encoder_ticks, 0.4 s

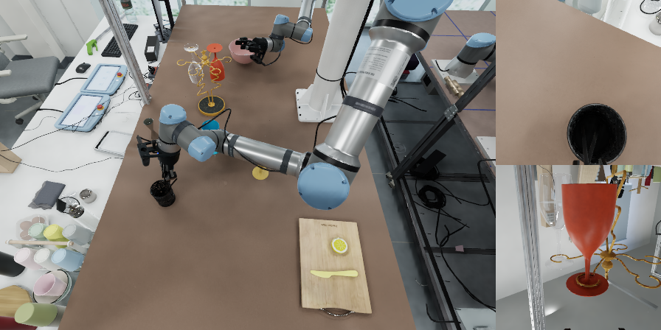R joints 15 -81 111 -149 312 -5, 450 -163 267, 74 59 33, -62 78 -1, 46. L joints -70 -111 -81 -110 -115 -64, 701 610 181, 29 16 -94, 49 -87 0, 21. Camera 375 1109 1021, 1 -56 -83, -100 -3 1
2224,1125,3312,347,5598,1993,46,1251,788,1124,796,735,1316,21

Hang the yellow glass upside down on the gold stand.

2224,1125,3312,347,5598,1993,46,1223,792,1049,882,718,1346,46
